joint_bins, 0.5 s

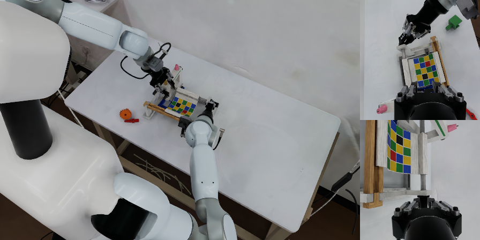R joints -42 60 -11 90 -49 -23 -24, 632 -114 114, 84 23 -49, 50 4 87, 21. L joints -47 -64 106 -89 -57 21 27, 549 42 187, 23 -29 -93, -95 14 -28, 39. Camera -99 -422 1183, 46 30 -84, 52 -85 -2

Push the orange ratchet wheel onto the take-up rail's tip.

128 128 128 128 128 128 128 50 108 151 152 107 166 93 147 113
